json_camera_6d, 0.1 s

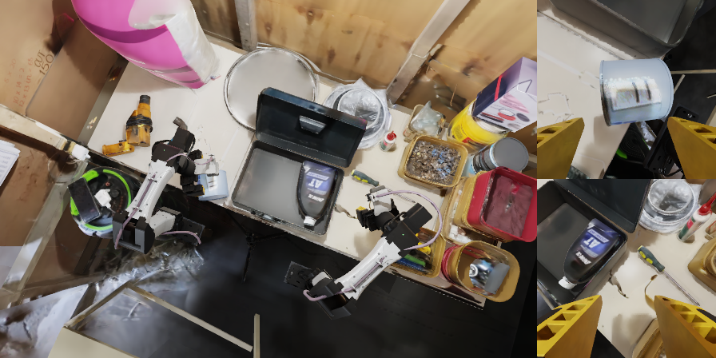R 328 87 1192, -21 -39 90, 94 -34 7, 57. L -236 -8 1306, 33 28 90, 9 94 -33, 93. Camera 1419, 0 -18 -98
{"right": {"position": [0.328, 0.087, 1.192], "rotation": [-0.277, -0.854, -0.440, 0.938, -0.340, 0.068], "gripper": 0.057}, "left": {"position": [-0.236, -0.008, 1.306], "rotation": [0.939, -0.191, -0.285, 0.091, 0.940, -0.330], "gripper": 0.093}}

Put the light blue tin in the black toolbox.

{"right": {"position": [0.328, 0.087, 1.192], "rotation": [-0.276, -0.855, -0.439, 0.939, -0.338, 0.067], "gripper": 0.058}, "left": {"position": [-0.230, 0.001, 1.322], "rotation": [0.939, -0.203, -0.277, 0.091, 0.925, -0.370], "gripper": 0.094}}
